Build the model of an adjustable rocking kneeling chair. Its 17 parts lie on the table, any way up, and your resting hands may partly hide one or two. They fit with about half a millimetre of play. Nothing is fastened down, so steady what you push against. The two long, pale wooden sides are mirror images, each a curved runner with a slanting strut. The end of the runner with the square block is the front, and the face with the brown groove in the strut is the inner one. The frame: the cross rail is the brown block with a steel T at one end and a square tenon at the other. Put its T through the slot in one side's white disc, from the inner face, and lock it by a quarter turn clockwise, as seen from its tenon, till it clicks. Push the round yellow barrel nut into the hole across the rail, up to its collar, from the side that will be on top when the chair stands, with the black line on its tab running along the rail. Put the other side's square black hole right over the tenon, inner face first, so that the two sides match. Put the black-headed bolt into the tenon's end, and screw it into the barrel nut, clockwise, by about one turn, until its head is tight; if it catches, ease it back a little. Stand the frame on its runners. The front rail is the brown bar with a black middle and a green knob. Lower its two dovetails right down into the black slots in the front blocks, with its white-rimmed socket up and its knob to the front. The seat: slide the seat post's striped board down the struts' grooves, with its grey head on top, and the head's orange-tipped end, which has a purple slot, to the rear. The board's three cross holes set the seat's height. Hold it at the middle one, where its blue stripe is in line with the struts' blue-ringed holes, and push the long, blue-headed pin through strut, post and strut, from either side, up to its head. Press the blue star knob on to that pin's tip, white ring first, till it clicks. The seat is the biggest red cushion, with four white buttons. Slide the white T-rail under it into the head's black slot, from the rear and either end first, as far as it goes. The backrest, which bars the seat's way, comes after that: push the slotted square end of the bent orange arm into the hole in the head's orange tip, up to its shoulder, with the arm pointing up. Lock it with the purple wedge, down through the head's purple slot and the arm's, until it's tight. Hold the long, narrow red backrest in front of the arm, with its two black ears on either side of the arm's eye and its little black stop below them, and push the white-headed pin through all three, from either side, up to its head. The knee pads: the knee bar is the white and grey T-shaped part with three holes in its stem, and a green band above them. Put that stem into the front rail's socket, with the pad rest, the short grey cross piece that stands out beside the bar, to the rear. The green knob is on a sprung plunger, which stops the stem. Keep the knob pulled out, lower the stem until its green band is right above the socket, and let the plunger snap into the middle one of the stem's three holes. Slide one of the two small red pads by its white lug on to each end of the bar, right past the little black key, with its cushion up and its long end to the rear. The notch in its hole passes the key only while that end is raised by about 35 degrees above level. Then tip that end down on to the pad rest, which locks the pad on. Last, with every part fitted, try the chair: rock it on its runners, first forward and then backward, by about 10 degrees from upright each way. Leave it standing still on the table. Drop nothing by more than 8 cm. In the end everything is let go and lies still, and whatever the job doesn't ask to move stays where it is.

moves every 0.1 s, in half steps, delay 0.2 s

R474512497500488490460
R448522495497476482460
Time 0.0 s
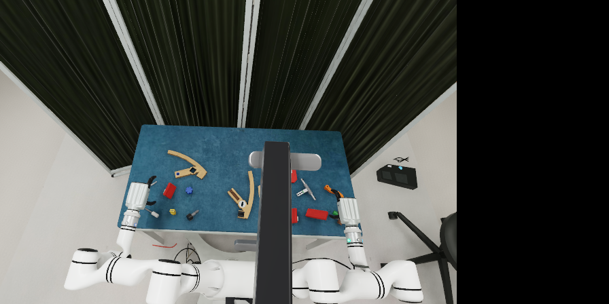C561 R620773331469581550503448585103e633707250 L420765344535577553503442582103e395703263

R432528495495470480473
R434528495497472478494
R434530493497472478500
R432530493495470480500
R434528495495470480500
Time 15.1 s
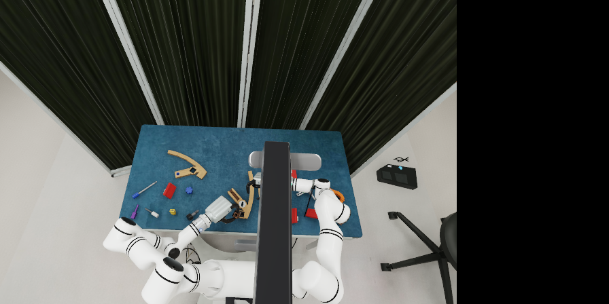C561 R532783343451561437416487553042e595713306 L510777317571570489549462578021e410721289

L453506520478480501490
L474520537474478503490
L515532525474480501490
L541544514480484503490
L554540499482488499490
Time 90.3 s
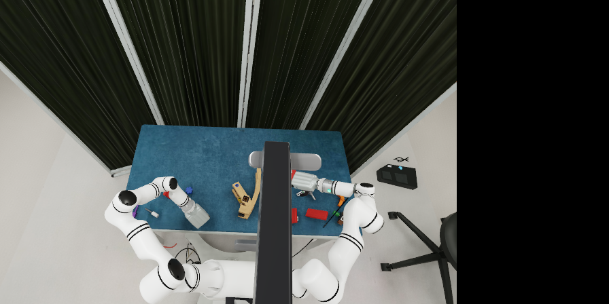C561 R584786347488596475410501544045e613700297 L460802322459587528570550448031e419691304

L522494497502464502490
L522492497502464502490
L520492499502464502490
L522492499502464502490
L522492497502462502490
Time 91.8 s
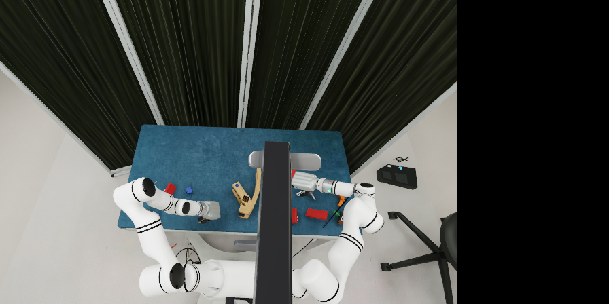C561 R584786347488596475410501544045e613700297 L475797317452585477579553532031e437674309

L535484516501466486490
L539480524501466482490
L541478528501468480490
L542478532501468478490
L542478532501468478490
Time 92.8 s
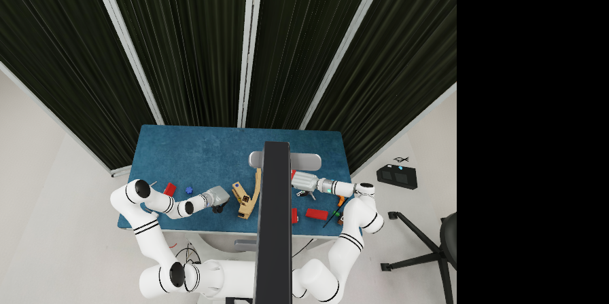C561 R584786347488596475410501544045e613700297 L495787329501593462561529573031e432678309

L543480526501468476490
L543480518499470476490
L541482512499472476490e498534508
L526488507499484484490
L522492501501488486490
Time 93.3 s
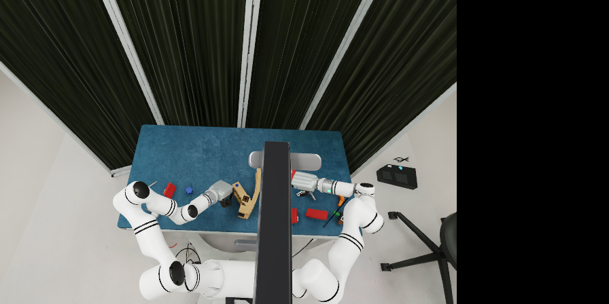C561 R584786347488596475410501544045e613700297 L506782335532589466543518588031e430686310

L526488497501484484490
L526490493499486484490
L516492497499490488490
L512494499502492490490
L516494497502492490490
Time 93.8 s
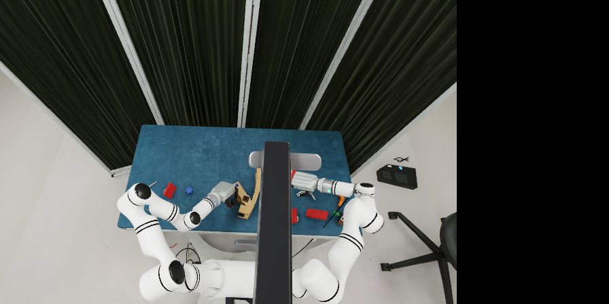C561 R584786347488596475410501544045e613700297 L510780334545585471535513593031e429694311

L516494495499492488490
L516494495499492488490
L514494495499492488490
L514494495500494490490
L508496498500496494490
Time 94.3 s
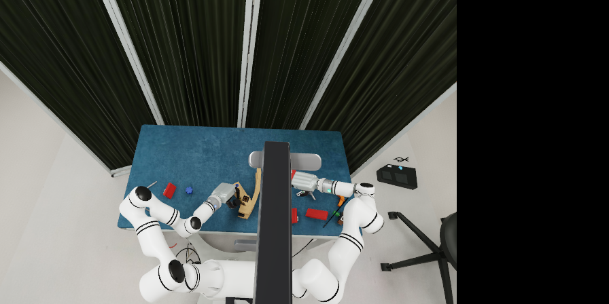C561 R584786347488596475410501544045e613700297 L514779333554580474530510595031e428699310

L504498500
hold
hold
hold
L512494501499492486490
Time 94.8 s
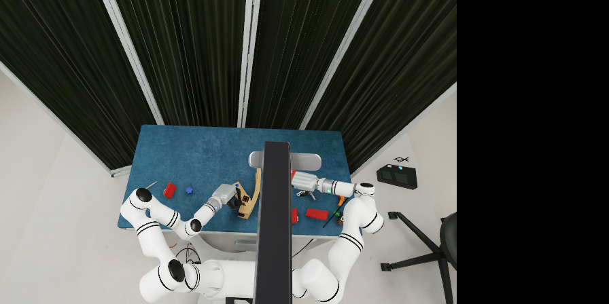C561 R584786347488596475410501544045e613700297 L514779333556579475529510595031e427704309

L522492503499486472490
L522496509498486466490
L519498515500486466490
L517500517500488466490
L517500517498488464490
L515500517498490464490
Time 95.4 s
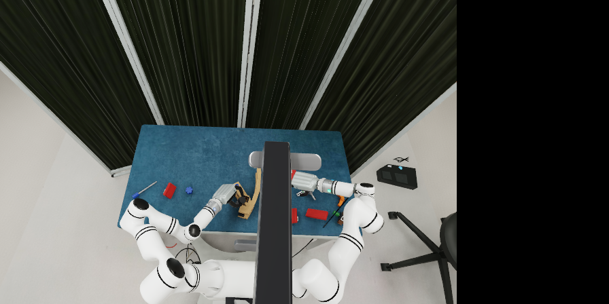C561 R584786347488596475410501544045e613700297 L519777336579559483519504598031e423718302

L515500517498490464490
L515500517500490468490
L513500513501492474490
L512500509499494480490
L508506506499496488490
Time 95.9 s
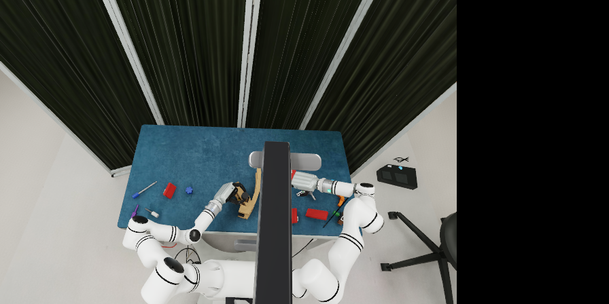C561 R584786347488596475410501544045e613700297 L523777341594532491510501600031e421732292

L506512504500498494490
L502514502500500496490
L502516500
L502510498
L504504496
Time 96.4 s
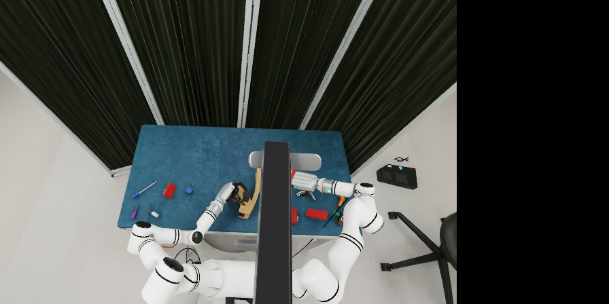C561 R584786347488596475410501544045e613700297 L524780343596525493507501600031e423737290

hold
hold
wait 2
L502506498502500502490
L502510498502500506490
L500512500
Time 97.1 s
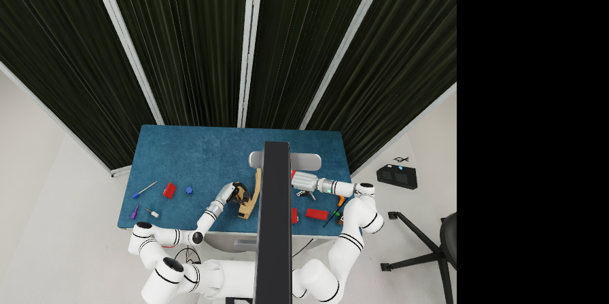C561 R584786347488596475410501544045e613700297 L524780342596526492508500600031e423737289

L498508502
L500510502
L500512500
L500512498
L500510500
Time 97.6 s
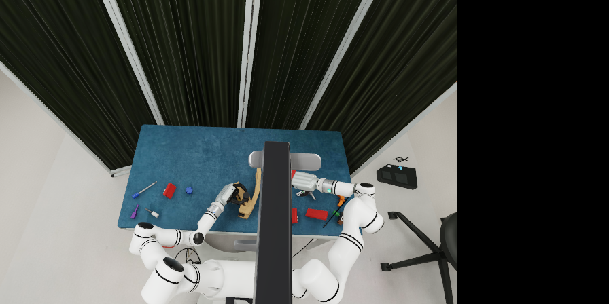C561 R584786347488596475410501544045e613700297 L524783342596528493508500600031e425739289

L500512500
L500516500
L500500500
L500500500
hold
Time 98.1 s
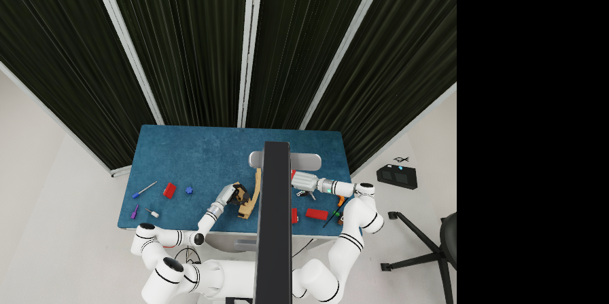C561 R584786347488596475410501544045e613700297 L524785342596528492508500600031e425739289

L498504502
hold
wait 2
L500496498
L500492498500500498490
L498494500
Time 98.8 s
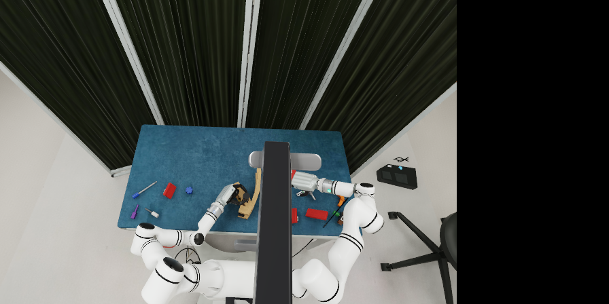C561 R584786347488596475410501544045e613700297 L524785342596528493508500600031e425739289

hold
hold
hold
L498504500
L498508500502500504490
L500512500
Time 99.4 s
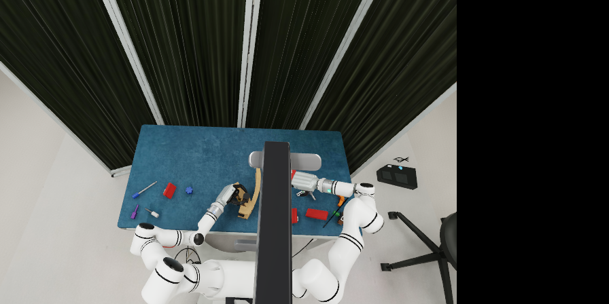C561 R584786347488596475410501544045e613700297 L524785342596528493508500600031e425739289

L502514500
L500512500
L500512500
L500514500
L500510500
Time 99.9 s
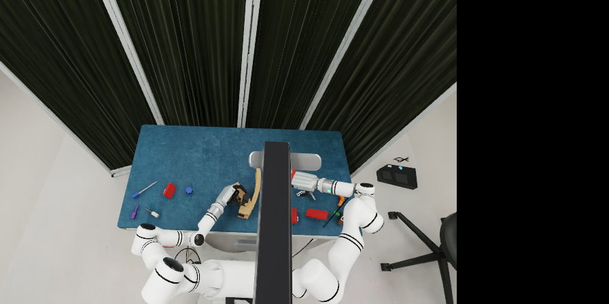C561 R584786347488596475410501544045e613700297 L524787342596529493508499600031e426740288

L500508500
L500508500
L500512500
L500514500
L500514500
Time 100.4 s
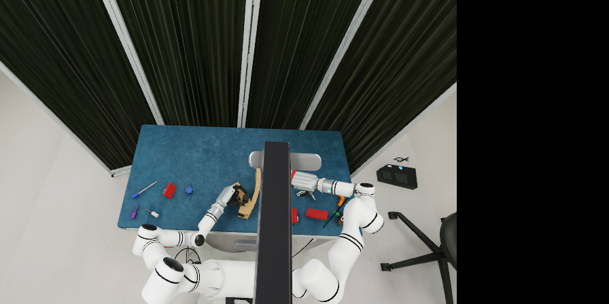C561 R584786347488596475410501544045e613700297 L524789342596529493508499600031e427741288

L500512498e510500510
L500510498e508498510
L502508500
L502506502
hold
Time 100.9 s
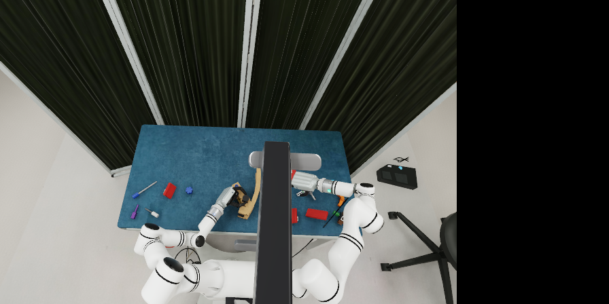C561 R584786347488596475410501544045e613700297 L524792342596529493508499600031e429742289

hold
L500500500
hold
hold
hold
hold
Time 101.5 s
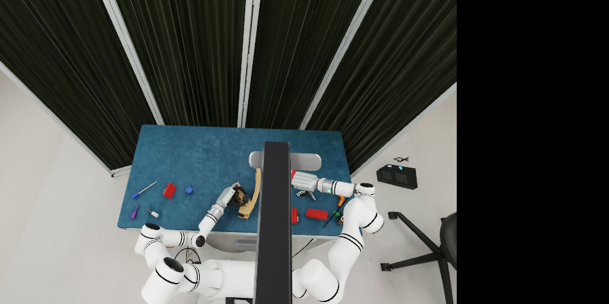C561 R584786347488596475410501544045e612699297 L524792342595529493508499600031e429742289

R470498497504490500506 L500500500500500500533
R442496495508478500506 L500500500500500500533
R436492495506478502500 L500500500500500500522
R436492497508478500500 L500500500500500500507
R430494493510474500500
R436492495508478502500
R436494495508478500500
